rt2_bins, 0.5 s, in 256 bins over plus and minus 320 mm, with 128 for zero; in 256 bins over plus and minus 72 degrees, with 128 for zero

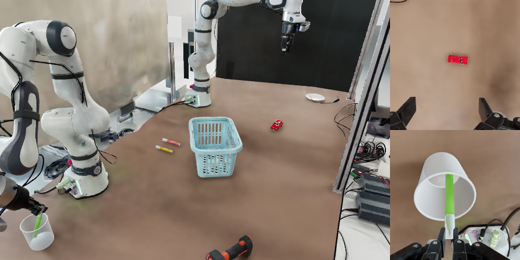R 69 -790 136, -12 50 -86, -99 3 15, 14. L 566 463 458, 2 -1 -100, -3 -100 1, 88. Camera 882 -1126 857, -43 75 -50, 87 49 0

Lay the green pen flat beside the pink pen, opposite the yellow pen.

0 131 132 163 128 128 128 254 128 128 128 128 128 128 0
